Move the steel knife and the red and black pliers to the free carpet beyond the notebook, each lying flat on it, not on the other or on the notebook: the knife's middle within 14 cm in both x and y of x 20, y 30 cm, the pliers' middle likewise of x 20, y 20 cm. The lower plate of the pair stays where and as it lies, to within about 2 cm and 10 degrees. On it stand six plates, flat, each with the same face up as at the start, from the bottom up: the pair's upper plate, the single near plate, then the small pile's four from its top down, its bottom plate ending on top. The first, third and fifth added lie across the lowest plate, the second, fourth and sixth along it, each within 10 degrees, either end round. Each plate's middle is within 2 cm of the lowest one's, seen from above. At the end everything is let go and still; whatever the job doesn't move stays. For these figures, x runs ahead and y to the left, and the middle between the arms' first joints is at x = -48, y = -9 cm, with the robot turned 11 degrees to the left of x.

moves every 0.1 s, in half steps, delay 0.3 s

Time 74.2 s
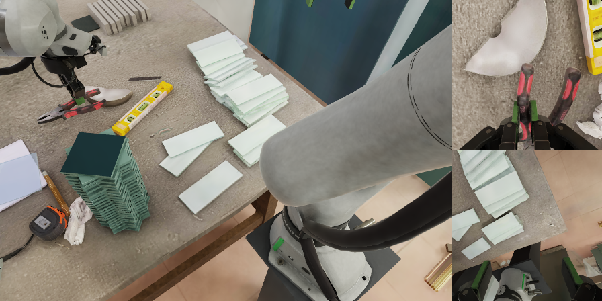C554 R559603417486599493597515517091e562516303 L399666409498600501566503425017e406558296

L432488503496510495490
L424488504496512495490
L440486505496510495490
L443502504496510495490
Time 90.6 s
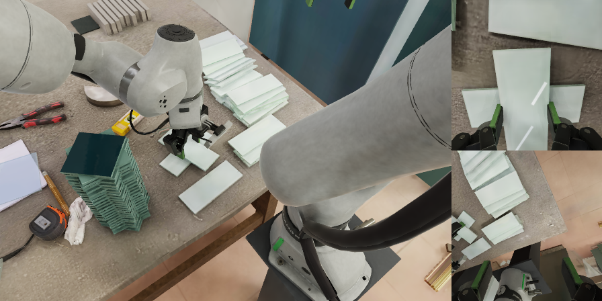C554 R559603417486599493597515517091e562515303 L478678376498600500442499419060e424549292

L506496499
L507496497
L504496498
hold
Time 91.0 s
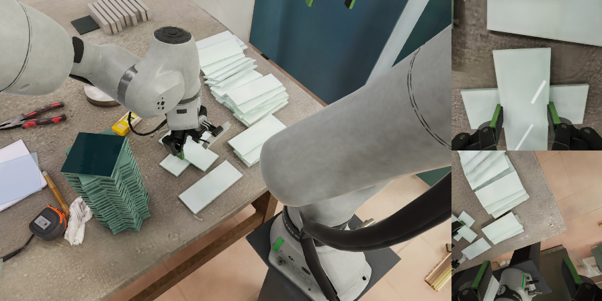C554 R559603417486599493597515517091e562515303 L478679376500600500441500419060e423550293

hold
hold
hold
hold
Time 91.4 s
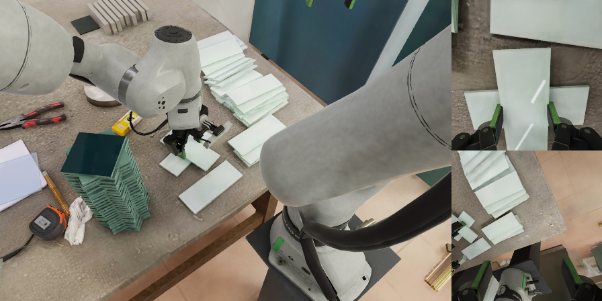C554 R559603417486599493597515517091e562515303 L478679376501600500441501419060e423550293

hold
hold
L501498498499500502521
L498498499499500502521
L498498499499500502521
L500498500499498502515
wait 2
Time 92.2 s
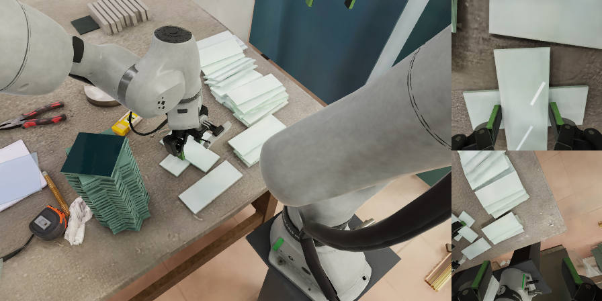C554 R559603417486599493597515517091e562515303 L478679376501600500441500419072e423549293

hold
hold
hold
hold
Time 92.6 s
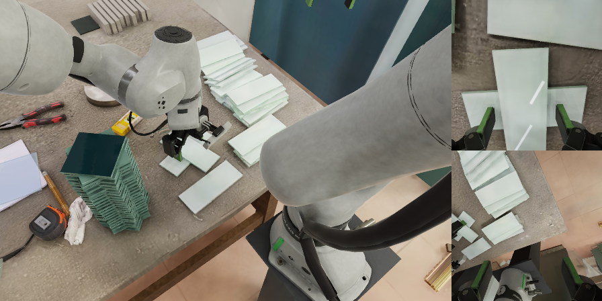C554 R559603417486599493597515517091e562515303 L478679375500600500441500419081e423549293

hold
hold
L501484498
L500466500
L503452492502488501500
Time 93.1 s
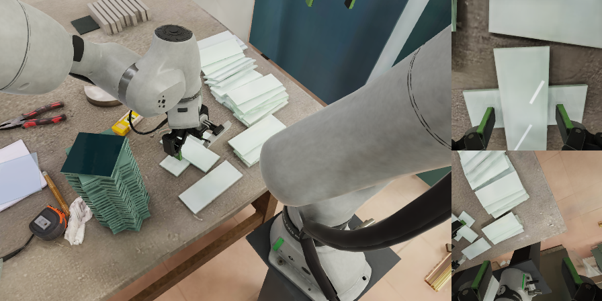C554 R559603417486599493597515517091e562515303 L478678376500600500441500419081e423549293

L506444483502478501500
L510456466502464501500
L511474453501454503500
L510490443501450503500
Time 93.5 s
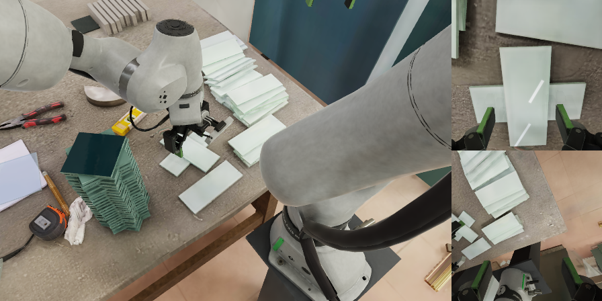C554 R559603417486599493597515517091e562515303 L479675376499600500444500417081e424548292

L510498443501448503500
L508502446502446504500
L505500451502446504500
L506500452504444505500
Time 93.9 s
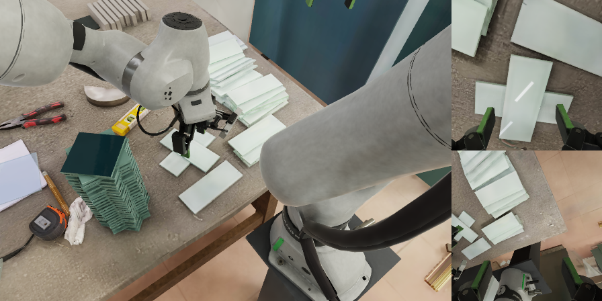C554 R559603417486599493597515517091e562515303 L483670371498600500467499406081e426543288

L505498454505444503500
L507496455503444502500
L505496454503446502500
L505496454502446504500
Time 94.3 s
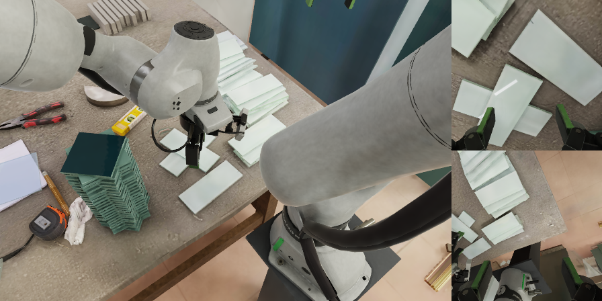C554 R559603417486599493597515517091e562515303 L485670365495600499492499400081e430540285

L505498454502446504500
L505498454502446504500
L505498454501446503500
L504496453501444503500
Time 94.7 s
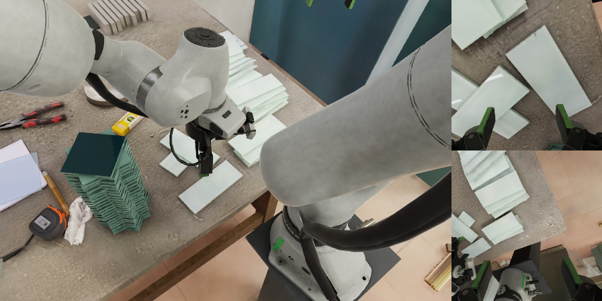C554 R559603417486599493597515517091e562515303 L488670358493600497525499403081e434538282

L504496453501444503500
L500504455500448504500
L500512458500454504500
L496526469499468502500
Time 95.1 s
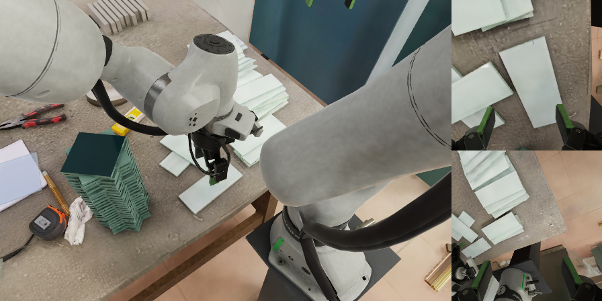C554 R559603417486599493597515517091e562515303 L492670352492600495551500414081e436536280

L491532480500480500500
L490536489501490498500
L493534496501494498500
L497536498
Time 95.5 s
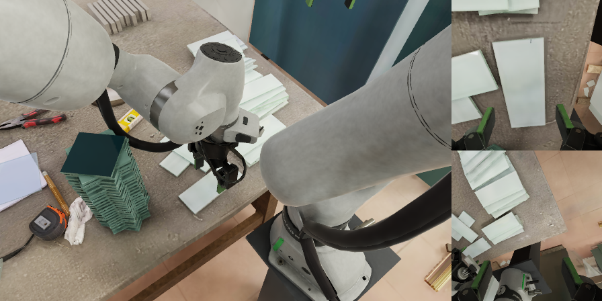C554 R559603417486599493597515517091e562515303 L493672347491599492567500425081e438535279

L500536500
L501536503
L500534504
L499532506
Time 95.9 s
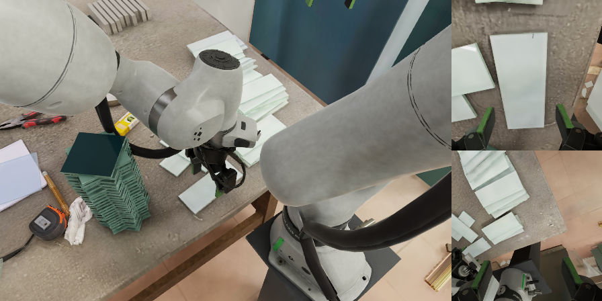C554 R559603417486599493597515517091e562515303 L492675346490599492568500427081e439536279

L499528506
L499526506
L500522507
L499520509
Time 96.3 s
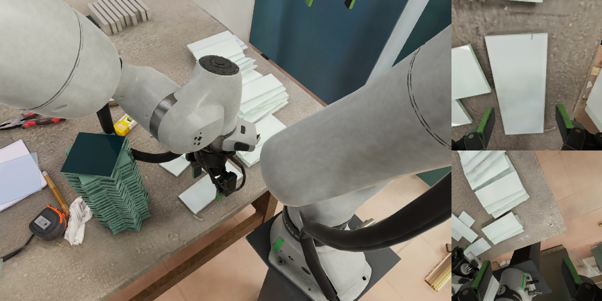C554 R559603417486599493597515517091e562515303 L492677345491599491569500427081e439537280

L499518509
L499516509
L499516509
L499516509
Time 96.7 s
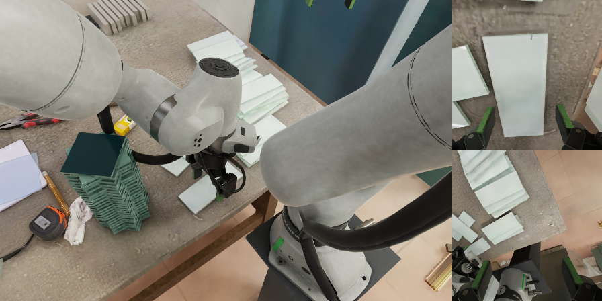C554 R559603417486599493597515517091e562515303 L492678345491599491569499427081e439538281

L497516508
L497512505
L496506502
hold
hold
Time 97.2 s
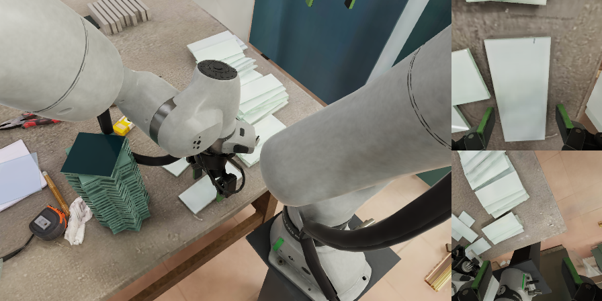C554 R559603417486599493597515517091e562515303 L492680346492599492569500428081e440538281

L499496502
L500496500
hold
hold
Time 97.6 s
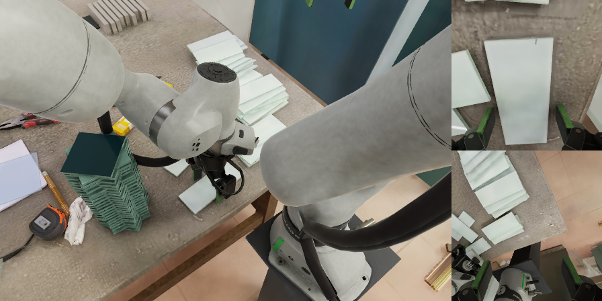C554 R559603417486599493597515517091e562515303 L492681346492599492569500427081e440539282

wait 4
L500496500500500500460
L500496500500500500460
L500496500500500500460
L498496499500500500460
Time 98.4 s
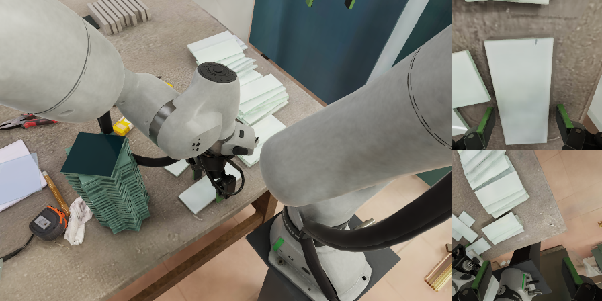C554 R559603417486599493597515517091e562515303 L492681346492599492569500427081e440539282

L498498499500500500460
L498498499500500500460
L498498499500500500460
hold
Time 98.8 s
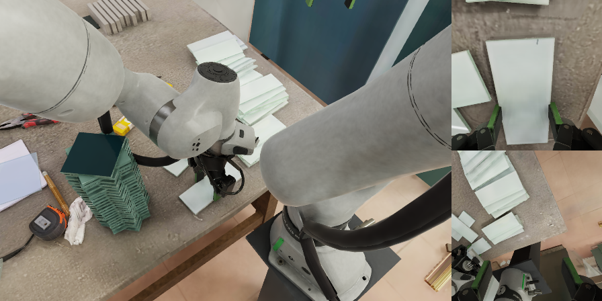C554 R559603417486599493597515517091e562515303 L492681346492599493569500427064e440539282

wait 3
L499484497
L499470497
L493442507500498500490
L487418513498496499490
L472430534497490498490
L462450554495486497490
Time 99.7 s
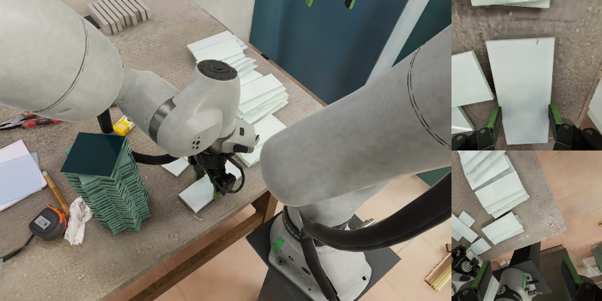C554 R559603417486599493597515517091e562515303 L492678348491599494568501427064e439537280

L460476564493484496490
L462498573493484493490
L463510578493484493490
L471518576493486493490
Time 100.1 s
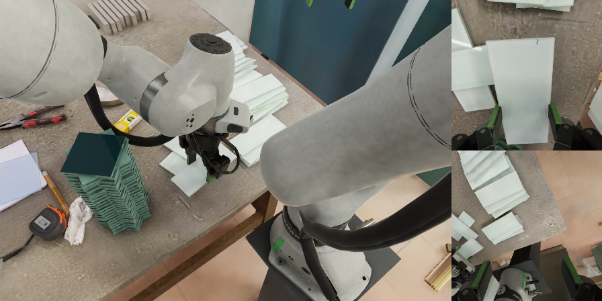C554 R559603417486599493597515517091e562515303 L487668353490599496572504431064e437534277

L478532569491488492490
L487542558491490492490
L494546548491494492490
L502540534491496492490
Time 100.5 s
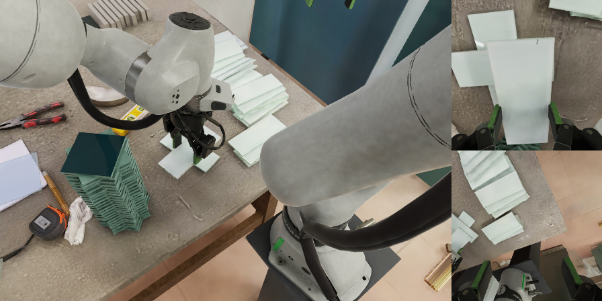C554 R559603417486599493597515517091e562515303 L478666364490599496578505438064e434536280

L506538525493498493490
L507536519493500493490
L507534516493500493490
L508532514494500494490
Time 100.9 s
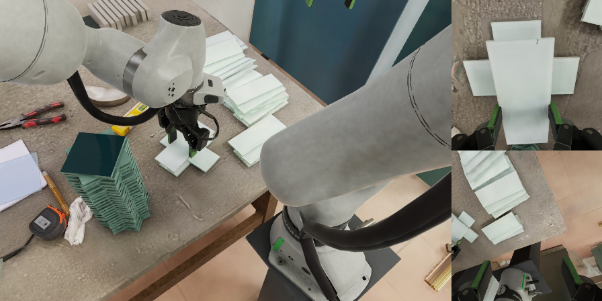C554 R559603417486599493597515517091e562515303 L475670370491599494581504441064e434540285

L508532514494500494490
L508534514494500494490
L508530514494500494490
L509530513496500495490
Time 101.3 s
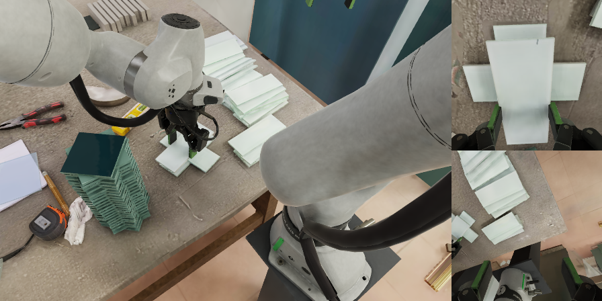C554 R559603417486599493597515517091e562515303 L475673371491599493581504442064e434543287

L509528513496502495490
L509528513496502495490
L509526513497502493490
L509524513497502493490
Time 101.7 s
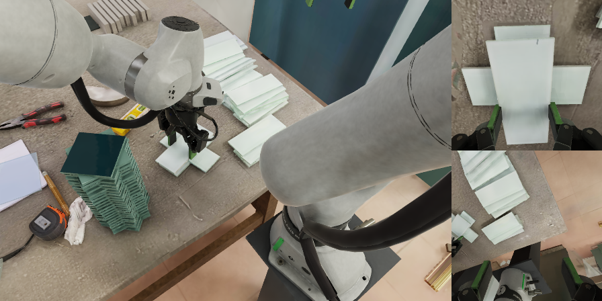C554 R559603417486599493597515517091e562515303 L474674371491599493581503442064e434544287

L509522513497502493490
L510520514497502493490
L510520514497502493490
L511520512497502493490
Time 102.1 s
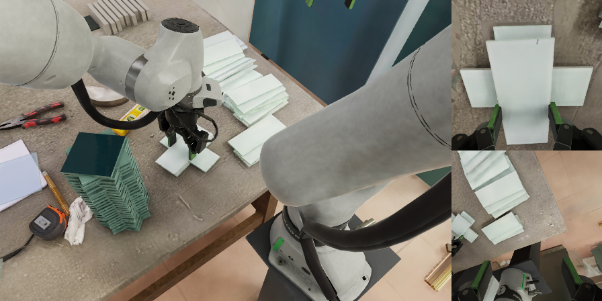C554 R559603417486599493597515517091e562515303 L474675371491599492582503442064e434544288

L511518509496502495490
L507514507
L507508504
L504500500
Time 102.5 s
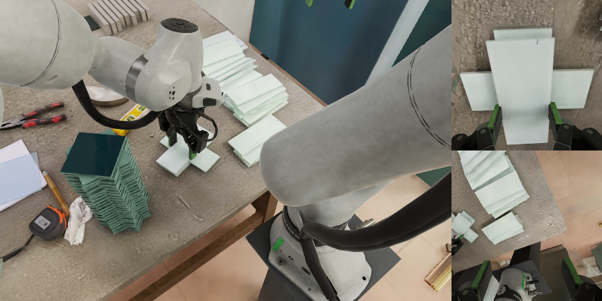C554 R559603417486599493597515517091e562515303 L475676372492599492581502442064e434545289

L502496497
L499496494
L496496495
L496496495
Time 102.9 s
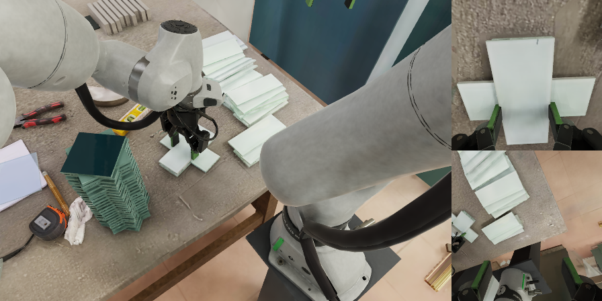C554 R559603417486599493597515517091e562515303 L476678374494599491581500441064e434547290

L496496495
L496496495
L496496495
L496496495
L498496496
L498496496500498500521
L498496496500498500521
L498496499502500501521
L499496497502500501515
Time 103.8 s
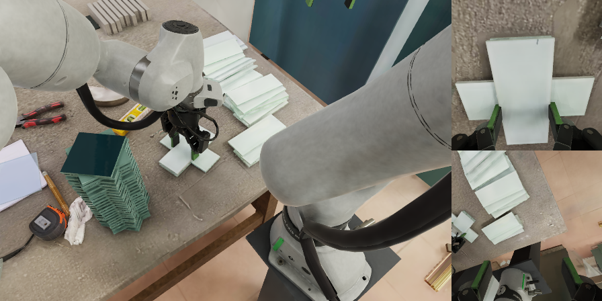C554 R559603417486599493597515517091e562515303 L476678373493599491581500441064e435547290

hold
L499502494
L499504494
L498504496
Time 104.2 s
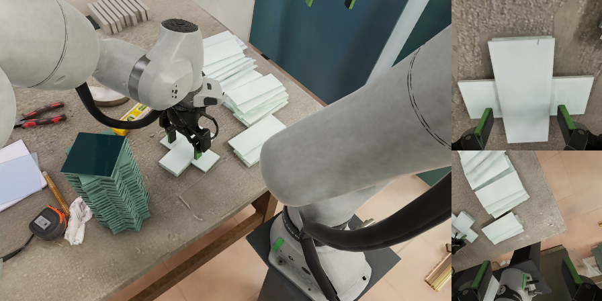C554 R559603417486599493597515517091e562515303 L476677374493599491581500441085e435547290

hold
hold
hold
hold
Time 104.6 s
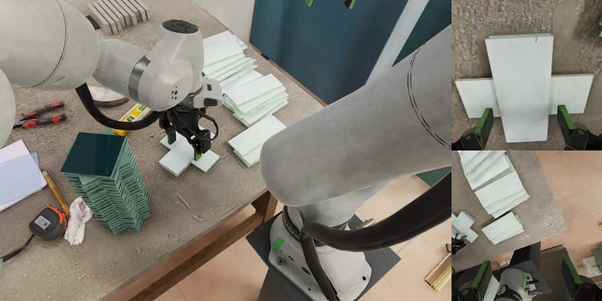C554 R559603417486599493597515517091e562515303 L476678373493599491581500441085e435547290

L501484503
L501468503
L516442505501502498500
L530422505501504498500
L558436506500508496500
L584458510500512496500
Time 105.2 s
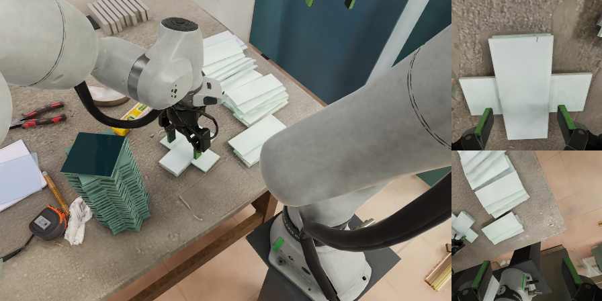C554 R559603417486599493597515517091e562515303 L476674374493599492581501441085e435545288

L599484515500516493500
L578502516499512494500
L578512523497512493500
L580516531497514493500
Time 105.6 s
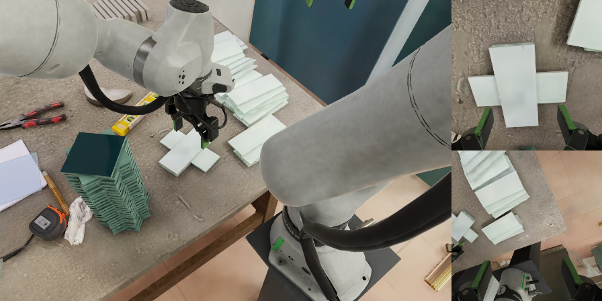C554 R559603417486599493597515517091e562515303 L484665374493600496578503437085e437542286

L593516537499516494500
L576516533499514494500
L579516535499514494500
L580516538499516494500
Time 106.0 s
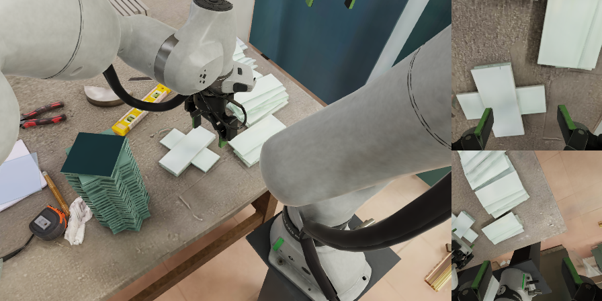C554 R559603417486599493597515517091e562515303 L494664375495600498575502434085e440544286

L588514541500518496500
L567514537499516497500
L560528535499514497500
L551536535499512497500
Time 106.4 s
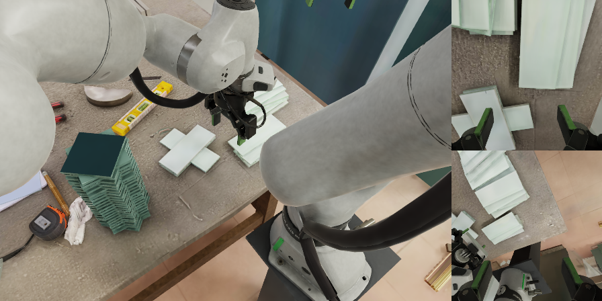C554 R559603417486599493597515517091e562515303 L506664377497600499571501429085e445549289

L547540534499512497500
L534546528498510499500
L522548525498508499500
L511546524498506499500
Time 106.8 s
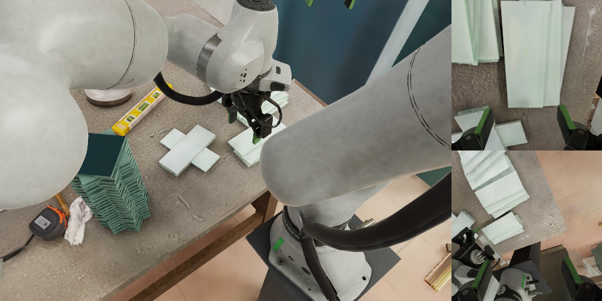C554 R559603417486599493597515517091e562515303 L515666379499600500567501426085e449554291

L505538522
L504532524
L504530524
L505528522
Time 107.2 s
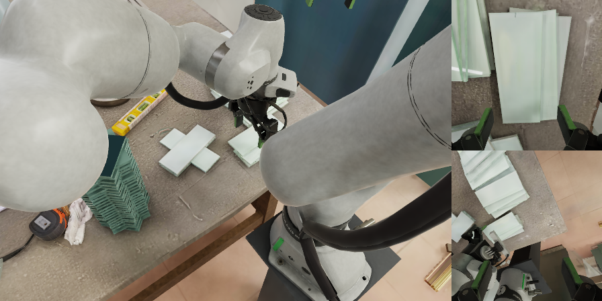C554 R559603417486599493597515517091e562515303 L518671380499600500565500424085e451559292

L505530522
L505530522
L505528522
L505526522
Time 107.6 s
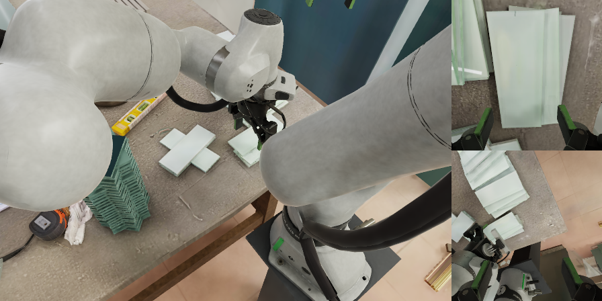C554 R559603417486599493597515517091e562515303 L518673380499600499565500424085e451560293

L504522524
L504518524
L504516524
L505516522
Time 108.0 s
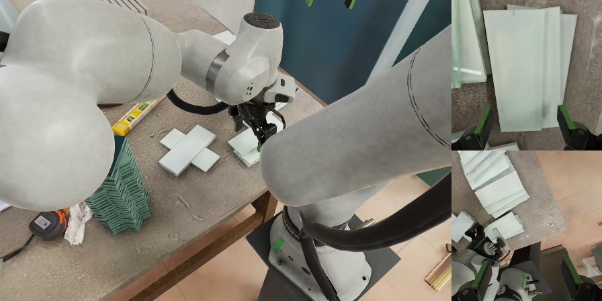C554 R559603417486599493597515517091e562515303 L518675380499600499565500424085e451561294

L503518521
L504516519
L505510515
L505502510
L502496504
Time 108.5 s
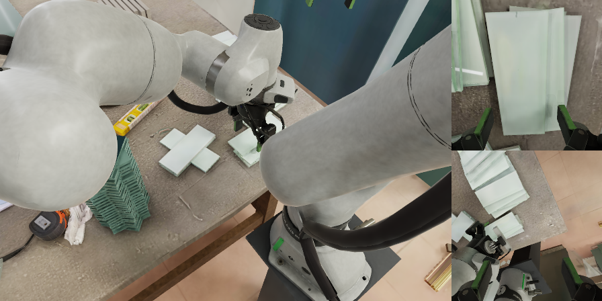C554 R559603417486599493597515517091e562515303 L518677382499600500564501423085e452563294

L498492499
L496492495
L494494494
L494496494
